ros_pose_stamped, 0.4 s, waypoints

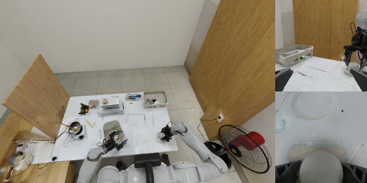R 350 -196 35, 10 49 -87, 98 -21 0, 53. L 334 142 161, 51 -86 0, -86 -51 -2, 79. Camera -76 45 1201, 64 -4 -76, -8 -100 -1
right_pose: {position: {x: 0.3498, y: -0.1962, z: 0.0351}, orientation: {x: -0.751, y: -0.607, z: -0.200, w: 0.164}}
right_gripper: {position: 0.0529}
left_pose: {position: {x: 0.3337, y: 0.1416, z: 0.1610}, orientation: {x: 0.611, y: -0.354, z: 0.619, w: 0.344}}
left_gripper: {position: 0.0788}

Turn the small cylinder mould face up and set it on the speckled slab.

right_pose: {position: {x: 0.3511, y: -0.1954, z: 0.0365}, orientation: {x: -0.752, y: -0.606, z: -0.200, w: 0.163}}
right_gripper: {position: 0.0000}
left_pose: {position: {x: 0.3339, y: 0.1417, z: 0.1611}, orientation: {x: 0.611, y: -0.354, z: 0.619, w: 0.344}}
